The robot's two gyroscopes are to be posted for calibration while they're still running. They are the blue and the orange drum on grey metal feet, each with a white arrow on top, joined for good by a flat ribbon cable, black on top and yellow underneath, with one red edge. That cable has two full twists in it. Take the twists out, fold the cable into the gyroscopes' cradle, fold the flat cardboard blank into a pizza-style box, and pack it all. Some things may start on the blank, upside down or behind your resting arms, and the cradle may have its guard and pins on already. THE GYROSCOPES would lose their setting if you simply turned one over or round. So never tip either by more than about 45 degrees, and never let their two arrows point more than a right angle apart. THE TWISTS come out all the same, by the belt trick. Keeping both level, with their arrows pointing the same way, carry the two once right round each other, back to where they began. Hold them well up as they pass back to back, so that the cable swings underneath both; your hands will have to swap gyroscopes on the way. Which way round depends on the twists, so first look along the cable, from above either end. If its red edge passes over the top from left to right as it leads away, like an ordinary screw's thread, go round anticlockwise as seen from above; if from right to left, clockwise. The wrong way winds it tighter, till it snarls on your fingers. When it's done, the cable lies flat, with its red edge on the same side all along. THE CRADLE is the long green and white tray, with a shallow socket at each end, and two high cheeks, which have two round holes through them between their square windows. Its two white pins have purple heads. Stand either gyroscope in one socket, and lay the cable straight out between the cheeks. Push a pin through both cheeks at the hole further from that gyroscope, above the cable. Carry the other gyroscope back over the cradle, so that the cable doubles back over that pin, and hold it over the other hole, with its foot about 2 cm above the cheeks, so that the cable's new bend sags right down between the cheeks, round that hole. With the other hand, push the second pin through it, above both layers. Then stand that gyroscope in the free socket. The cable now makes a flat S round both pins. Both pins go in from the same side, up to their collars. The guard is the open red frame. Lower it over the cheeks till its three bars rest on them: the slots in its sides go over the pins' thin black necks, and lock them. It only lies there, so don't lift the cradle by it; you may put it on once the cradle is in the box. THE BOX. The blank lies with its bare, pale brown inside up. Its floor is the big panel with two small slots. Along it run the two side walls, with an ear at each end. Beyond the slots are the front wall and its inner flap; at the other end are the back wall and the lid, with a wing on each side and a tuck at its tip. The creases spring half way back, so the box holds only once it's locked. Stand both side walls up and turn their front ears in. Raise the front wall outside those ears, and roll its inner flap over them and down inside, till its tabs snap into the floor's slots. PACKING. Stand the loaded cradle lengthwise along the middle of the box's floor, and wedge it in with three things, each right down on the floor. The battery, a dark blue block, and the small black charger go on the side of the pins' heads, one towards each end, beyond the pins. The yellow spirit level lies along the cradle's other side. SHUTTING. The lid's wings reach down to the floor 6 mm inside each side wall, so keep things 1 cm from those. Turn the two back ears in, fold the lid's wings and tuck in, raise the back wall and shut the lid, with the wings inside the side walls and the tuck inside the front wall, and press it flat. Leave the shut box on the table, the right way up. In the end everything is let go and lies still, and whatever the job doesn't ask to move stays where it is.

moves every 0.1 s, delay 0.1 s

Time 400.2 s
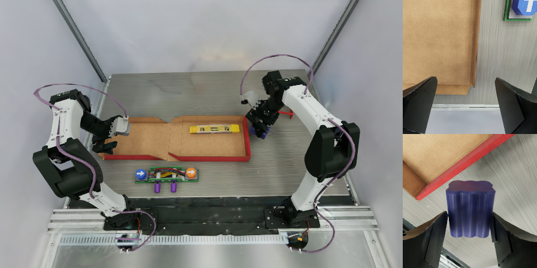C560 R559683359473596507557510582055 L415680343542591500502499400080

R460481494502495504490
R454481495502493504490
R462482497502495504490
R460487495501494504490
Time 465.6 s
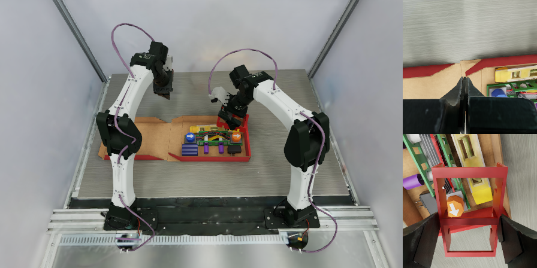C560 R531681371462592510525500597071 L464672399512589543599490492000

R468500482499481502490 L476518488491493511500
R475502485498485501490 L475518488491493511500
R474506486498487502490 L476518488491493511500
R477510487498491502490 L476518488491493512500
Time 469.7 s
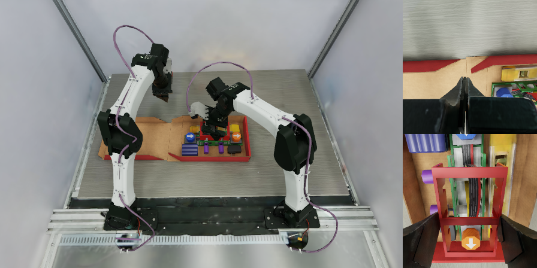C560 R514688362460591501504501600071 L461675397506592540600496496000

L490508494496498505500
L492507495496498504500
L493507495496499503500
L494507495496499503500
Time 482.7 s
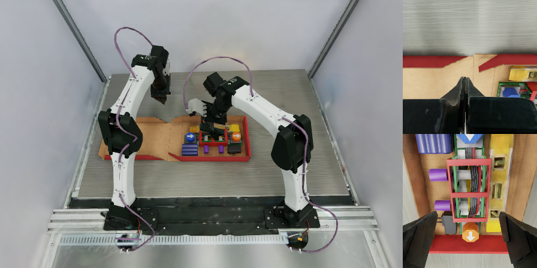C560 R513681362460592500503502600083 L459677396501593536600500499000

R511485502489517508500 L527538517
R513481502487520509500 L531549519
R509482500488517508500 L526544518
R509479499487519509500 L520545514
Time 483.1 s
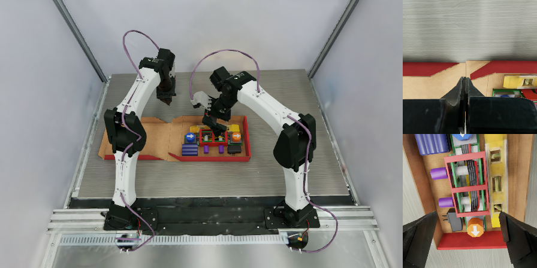C560 R517676364454589499519511598083 L466685399501593536600500498000

R509478498486520510500 L514545511
R511476498484523511500 L512548509
R513474500483524512500 L512549508
R513473500483525513496 L513536509
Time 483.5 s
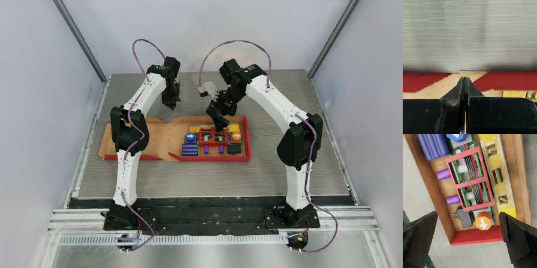C560 R520671365448586500535521591083 L467695399500594534600500499000

R511473499483525513500 L512524510
R511473499482525513500 L510514500
R510472500482525513500 L508513488
R510472501482525513500 L507512475
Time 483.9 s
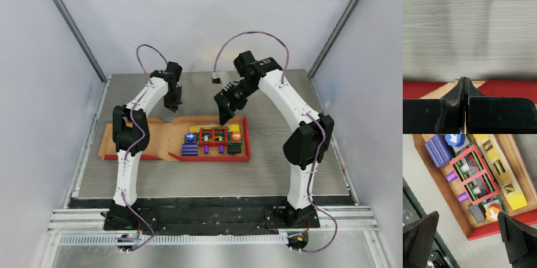C560 R525664366440580502552536577080 L467702397500594533600501499000

R510473501482524513500 L508500474503500499500
R510472500483524514500 L512488480507500498500
R510471501483524514500 L514487482508500498500
R511471502483525514500 L518493481506500498500
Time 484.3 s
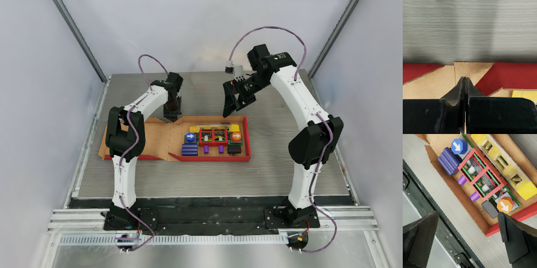C560 R529656367434574507563551558080 L468702386499594533600501499000

R510472502483525514500 L521499479504500499500
R509477503484522513495 L518487487503500499500
R507481503485520512495 L513472495
R506484504486518512500 L507457503503500499500
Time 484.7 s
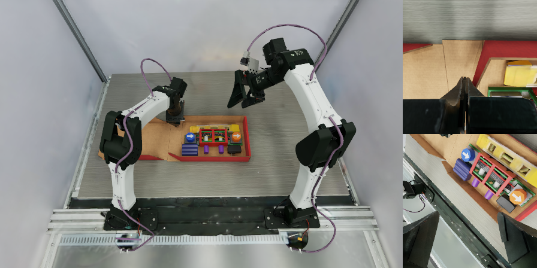C560 R534647367429569515569564534075 L472699380500594534600501498000

R503491504489513509500 L504461505
R504491505489513509500 L504457502503500499500
R506489507489515510500 L502457494
R507488507489515510500 L502461492
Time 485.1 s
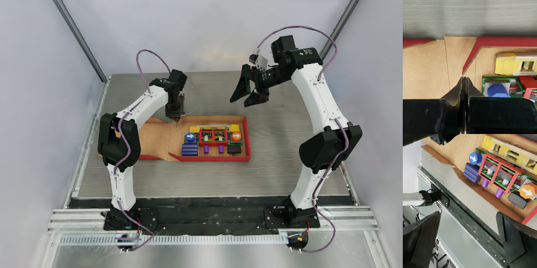C560 R535644368427566517568570522075 L472688381501593536600500498000

R509485507489517511500 L501471480503500500500
R509483507488518511500 L501483466505500500500
R507487507489515510500 L501493464504500501500
R508486508489516510500 L503497466507500500500
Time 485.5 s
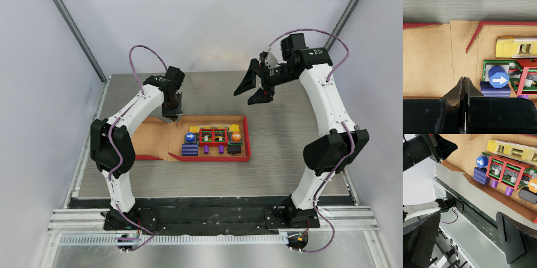C560 R538638368426563524566575505075 L470681371500593537600500498000

R508486509489517511500 L504501473509500499500
R508487509490516510500 L502507474508499500500
R509485508489516511500 L503504472509499500500
R510484509489517511500 L505502474511499499500
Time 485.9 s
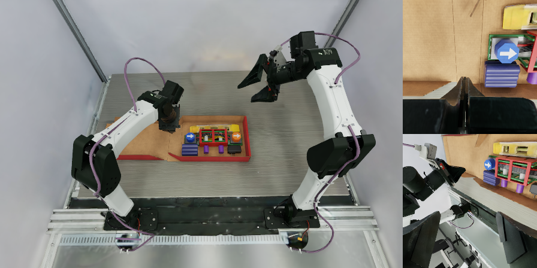C560 R541634369426560530560579489075 L469681359500591542600501498000

R509487509489515510500 L504503475509499499500
R506492509492511508500 L504503474509499499500
R502497507495507506500 L504502478509498499500
R500500507497504505500 L503505477508498500500
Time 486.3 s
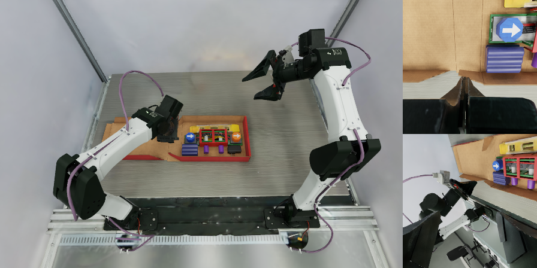C560 R543630370427559535553581475075 L469682346501587549600500497000

R501501506499502504500 L503504484506498500500
R501502506499501503500 L503504490506498500500
R501503506499501503500 L503505493505498500500
R501504506499501503500 L503507492504499500500
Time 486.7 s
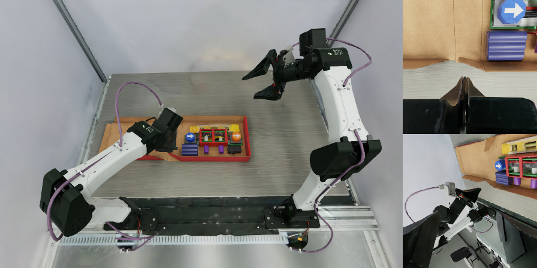C560 R543629370427559535553581475075 L468682341501585552600500497000

R501504506499501503500 L503506493504499500500
R501504506499501503500 L503505496503499500500
R501504506499501503500 L504504497503499501500
R501504506499501503500 L504504497503499501500
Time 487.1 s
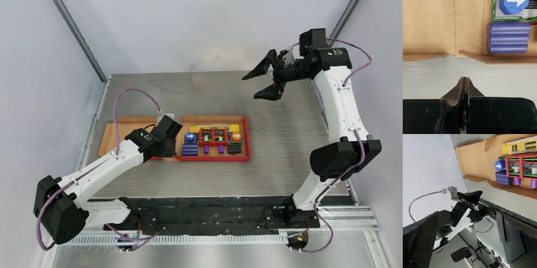C560 R543629370427558535553581475075 L468683337502584554600499498000

R501504506499501503500 L503506496503499501500
R501503506499501503500 L503505497
R501503505 L503504501
R501501504 L504503503
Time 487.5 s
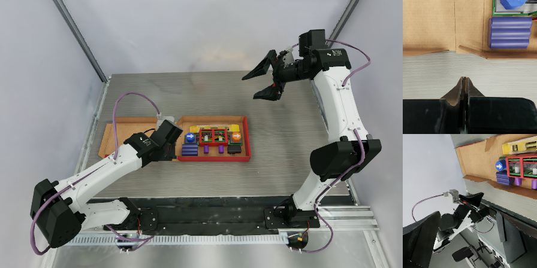C560 R543630371426558535551582474075 L468683335502583555600499498000

R501502503 L503504504
R501501502 L503504504
R501501502 L504504504
R501502502 L504504504
R501502502 L504504504
R501502502 L504504504
R501501502 L504504504
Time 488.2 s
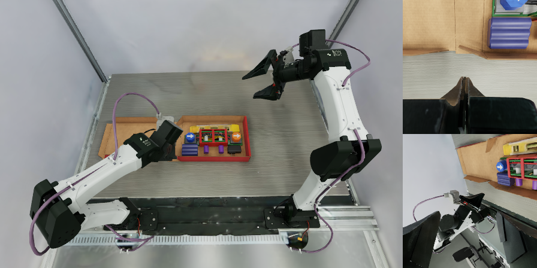C560 R543630371426557536551582474075 L468683335502583556600499498000

R501501502 L503504503
R501501502 L502505502
R500501502 L501505501
R500501502 L500503501
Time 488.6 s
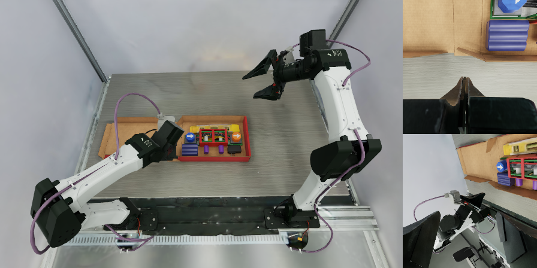C560 R543630371426557536551582474075 L469683336501582557600499498000

R500501502 L501503501
R500501502 L500503500
R500502502 L500503501
R500502502 L500503500
R500502502 L500503500
R501502501 L500503500
R501502501 L500503500
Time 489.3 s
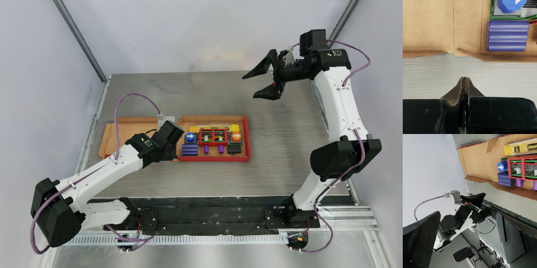C560 R543630371426557536550582474075 L469683336501582557600499498000

R501502501 L500503500
R500503501 L500503500
R500502501 L500502500
R500503501
R500502501
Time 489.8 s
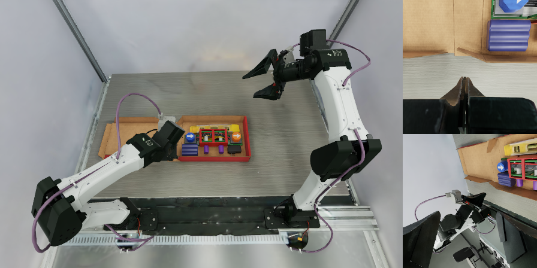C560 R543630371426557536550582474075 L469684336501583556600500498000

R500502501 L500510498
R500502501 L500521496
R500502501 L500530496
R500502501 L501532499
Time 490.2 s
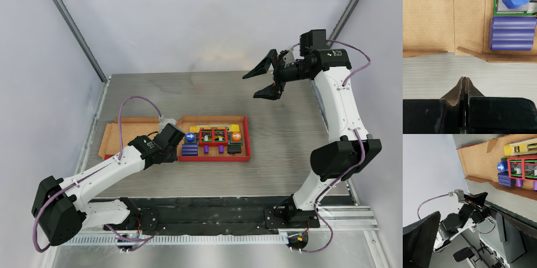C560 R543630371426557536550582474075 L468690334499584555600502498000

R500502501 L504530504503500498500
R500502501 L505530506503500497500
R500502501 L506518507503500497500
R500502501 L507506508504500497500
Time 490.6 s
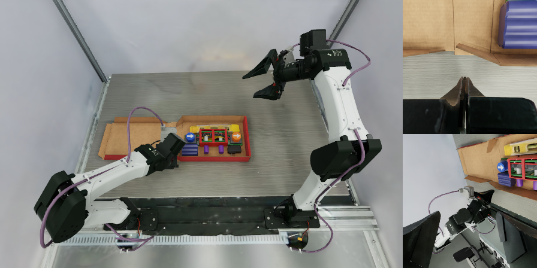C560 R543630371426557536550582474075 L467701333498584554600503498000

R500502501 L507497519504500497500
R500502501 L505496527503500498500
R500502501 L505497533
R500502501 L509493539
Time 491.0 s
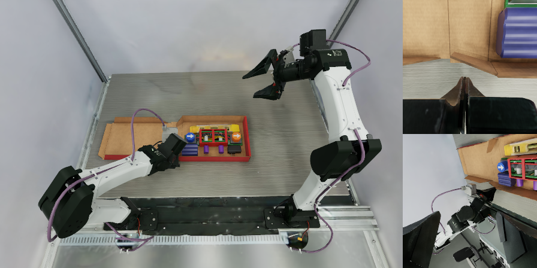C560 R543630371426557536550582474075 L467704337497584554600504500000

R500502501 L518487542503502496500
R500502501 L523485542503503495500
R500502501 L520471531503503495500
R500502501 L515458520502504495500
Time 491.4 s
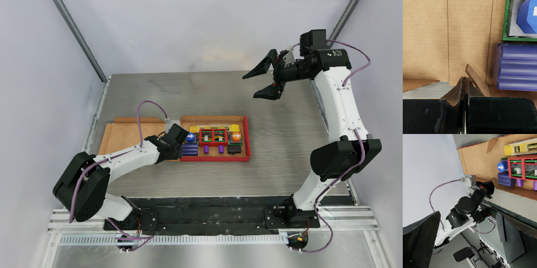C560 R543630371426557536550582474075 L470703347496583555600504501000

R500502501 L510446511502503495500
R500502501 L502442504500503497514
R500502501 L496441500499503498506
L492449497498503499505
